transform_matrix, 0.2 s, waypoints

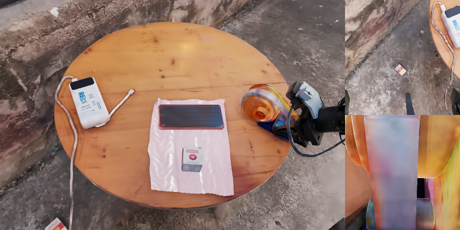R 323 -370 26, 44 53 -73, 78 -62 1, 60. L 272 348 319, 47 -2 -88, -3 -100 0, 98. Camera 6 -31 529, 58 -9 -81, -10 -99 5
right matrix: 0.446 0.781 0.437 0.323 0.572 -0.625 0.532 -0.370 0.689 0.013 -0.725 0.026; gripper: 0.060
left matrix: 0.880 -0.033 0.474 0.272 -0.028 -0.999 -0.018 0.348 0.475 0.002 -0.880 0.319; gripper: 0.098

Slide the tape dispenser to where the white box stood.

right matrix: 0.451 0.782 0.431 0.321 0.554 -0.624 0.552 -0.366 0.700 -0.010 -0.714 0.027; gripper: 0.021
